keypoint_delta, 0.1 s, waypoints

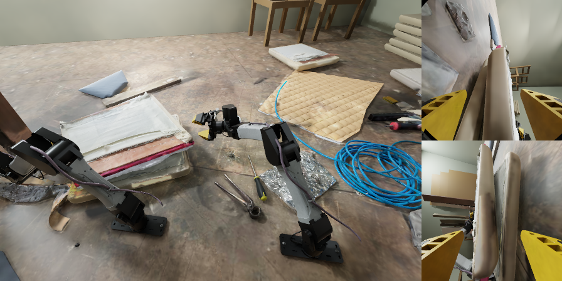R -65 624 774, -94 23 24, 27 95 14, 89. L -692 627 623, 5 21 98, 22 -96 19, 88. Camera 756, 0 68 74, 100 0 0

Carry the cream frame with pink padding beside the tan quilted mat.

R499499499500504498497495498 L500494498501502498500493502
